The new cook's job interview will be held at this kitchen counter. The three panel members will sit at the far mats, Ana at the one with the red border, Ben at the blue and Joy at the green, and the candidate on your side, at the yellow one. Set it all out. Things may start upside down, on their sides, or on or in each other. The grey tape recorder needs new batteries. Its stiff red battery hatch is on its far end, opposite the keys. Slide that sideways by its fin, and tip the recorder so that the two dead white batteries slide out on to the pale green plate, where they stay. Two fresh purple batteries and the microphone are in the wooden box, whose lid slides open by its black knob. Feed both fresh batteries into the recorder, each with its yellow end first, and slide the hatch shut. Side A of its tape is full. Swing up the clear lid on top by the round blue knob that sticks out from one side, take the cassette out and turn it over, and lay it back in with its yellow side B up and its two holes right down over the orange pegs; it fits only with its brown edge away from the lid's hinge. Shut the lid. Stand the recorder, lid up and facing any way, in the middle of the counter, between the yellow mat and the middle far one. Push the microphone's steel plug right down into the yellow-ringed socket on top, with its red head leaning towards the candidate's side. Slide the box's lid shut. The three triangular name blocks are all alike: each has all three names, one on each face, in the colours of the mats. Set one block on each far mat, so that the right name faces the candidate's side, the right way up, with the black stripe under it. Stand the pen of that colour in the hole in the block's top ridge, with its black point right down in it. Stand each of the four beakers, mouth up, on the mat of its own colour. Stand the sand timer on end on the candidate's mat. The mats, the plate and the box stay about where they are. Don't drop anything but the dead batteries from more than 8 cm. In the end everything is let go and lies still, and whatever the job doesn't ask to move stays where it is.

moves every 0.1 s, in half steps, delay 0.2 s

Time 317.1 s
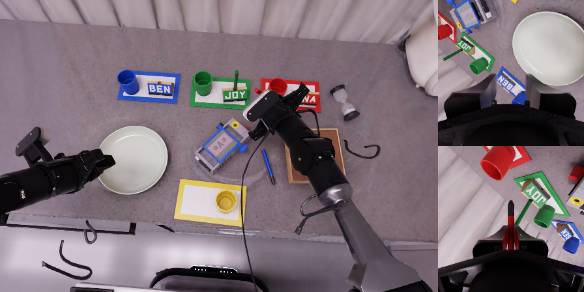C570 R530651341475552582431549447009 L441641293539579548422556472036

R563502539477490520491 L395524506515486543500
R561502535479490521491 L399522507514486540500
R563502530482486525491 L396520508513486542500
R563502526484484530491 L393518507515486543500
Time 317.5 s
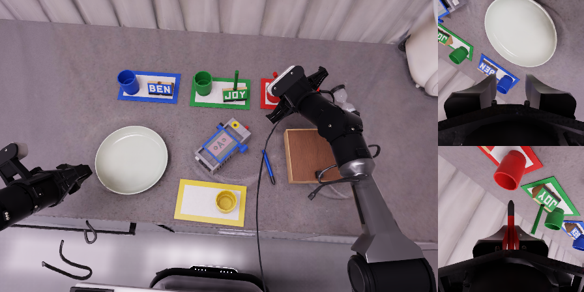C570 R541650350469558575427536442009 L429642288524580555415545472036

R554500517486484529491 L400516510514486540500
R553502514488484530491 L396514508515486543500
R552504511489484532491 L390512508513484546500
R541502506491484529491 L398510509513486544500
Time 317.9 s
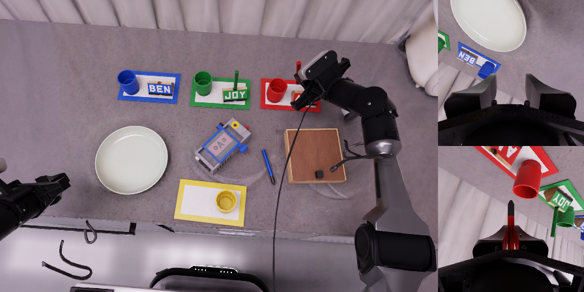C570 R554652357459558571424522439009 L417643285508578562410533471036

R533506500493484528491 L395508506513486544500
R524508496494484526491 L391508501512484545500
R509500491496484522491 L404506506510486540500
R502496487496486518491 L409506505506486538500
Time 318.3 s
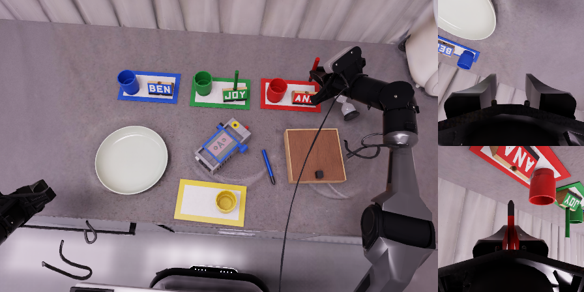C570 R565656361452554569422510438009 L405644282492573568408521467036

R496492485497486516491 L412506503507486537500
R487486481498486514491 L426506507503488530500
R482482478498486513491 L436504509501490525500
R478476476499486511491 L442504510500490522500
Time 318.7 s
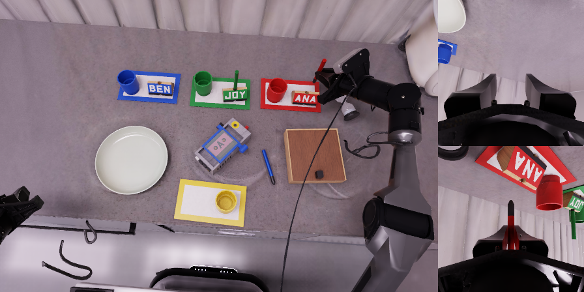C570 R569660363449553568422504438009 L395646279478568570408511461036

R476476475498486508491 L450502512500492520500
R476476475498486508491 L457502515499494517500
R476476475498486508491 L462500520499496517500
R479478479498488508491 L464500520499496515500
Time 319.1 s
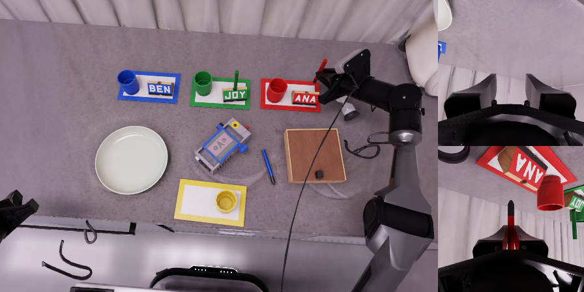C570 R569660363448552568422503438009 L392646277474567570409508459036

R485490484500490504491 L464500520499496515500
R491502491504494502491 L464498520499496515500
R495504496 L470498517500498513500
R497514496 L479500512498498508500
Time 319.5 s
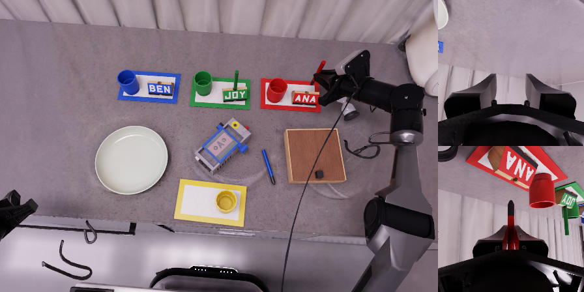C570 R567659361444551565425500434009 L391646277471565570409505458036

R500516500 L488500507
R500518500 L494500504
R500516500 L496496503
R499518497497500501491 L499496502
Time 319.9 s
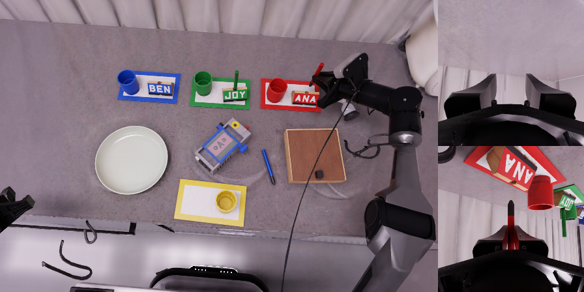C570 R567661361443550565426502433009 L388646279468565569410501457036

R499518497495500502491 L502496501
R497520496495500502491 L502494501
R499518497 L500496500
R499518497
